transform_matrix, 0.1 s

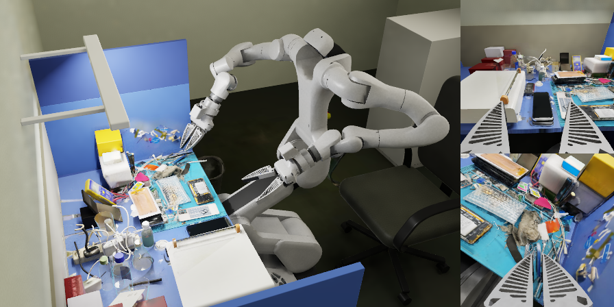R 475 -211 77, 60 8 -80, 48 -84 27, 16. L 360 261 162, 92 0 -39, -1 -100 -1, 119. Camera 888 1482 1228, -28 -77 -56, -94 34 0
right matrix: 0.646 0.476 0.597 0.475 0.544 -0.835 0.078 -0.211 0.536 0.274 -0.799 0.077; gripper: 0.016
left matrix: 0.390 -0.008 0.921 0.360 -0.016 -1.000 -0.002 0.261 0.920 -0.014 -0.391 0.162; gripper: 0.119

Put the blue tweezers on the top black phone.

right matrix: 0.647 0.479 0.592 0.481 0.554 -0.830 0.066 -0.216 0.523 0.286 -0.803 0.076; gripper: 0.017
